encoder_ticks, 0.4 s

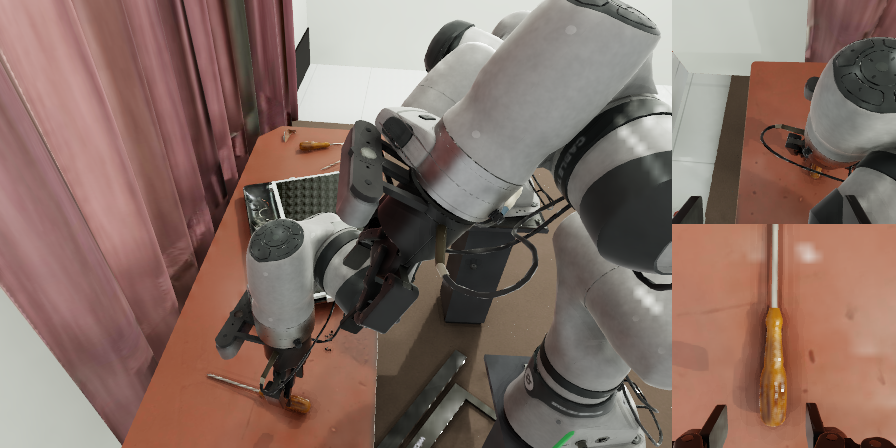R joints 69 54 -21 -75 22 125 58, 445 299 73, 1 2 -100, -27 -96 -2, 54. L joints 9 -64 4 -163 -1 128 12, 351 368 413, 49 2 -87, 0 -100 -3, 89. Camera 349 691 811, 4 -74 -67, -100 -5 0
2828,2657,1804,1200,2295,3476,2707,54,2150,1323,2088,198,2031,3505,2183,89

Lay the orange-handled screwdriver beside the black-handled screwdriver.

2826,2665,1805,1208,2296,3472,2703,54,2150,1323,2088,198,2031,3505,2183,89
